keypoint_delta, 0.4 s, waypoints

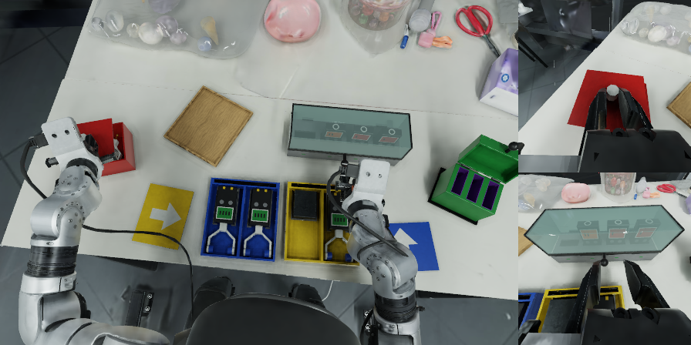R 186 613 233, 10 48 87, 99 1 -13, 31. L -339 597 288, -34 51 79, 93 5 37, 16. Camera 692, 0 94 35, 100 0 0

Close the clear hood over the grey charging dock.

R541459494515483510523482501 L510511502485502493513503504
